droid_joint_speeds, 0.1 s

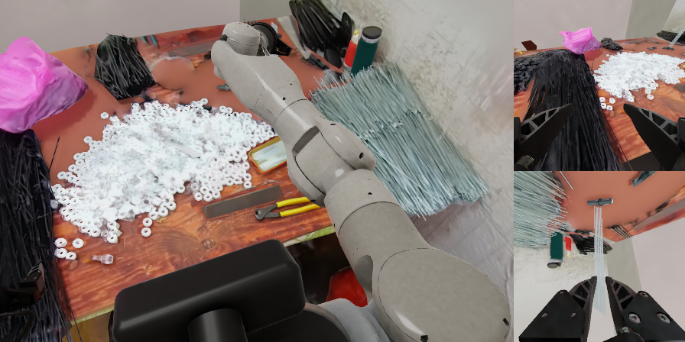R joints -20 -79 46 -33 -112 -12 58, 744 -343 259, 67 -61 -42, 70 71 8, 16. L joints 116 -81 -124 -134 7 49 -50, 359 312 156, 79 -19 -58, -25 -97 -2, 82. Camera -14 7 846, 52 -23 -82, -34 -94 4

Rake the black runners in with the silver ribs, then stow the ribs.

[0.01, -0.17, -0.01, 0.02, -0.01, 0.08, 0.19, 1.00, 0.00, 0.00, 0.00, 0.00, 0.00, 0.00, 0.00, 0.00]
